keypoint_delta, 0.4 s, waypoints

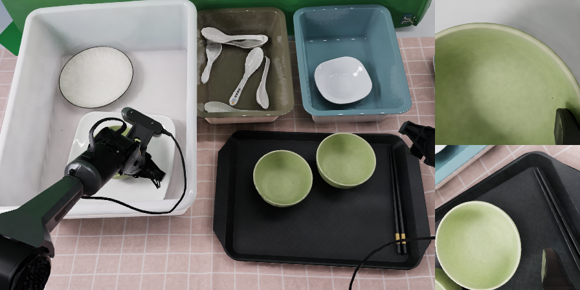R 331 700 308, -1 94 34, 83 20 -52, 27. L -212 813 347, -7 95 30, 87 20 -45, 5. Camera 882, -5 90 43, 100 5 0

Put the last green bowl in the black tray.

R501500500496499502503501498 L564363442517494516533494520
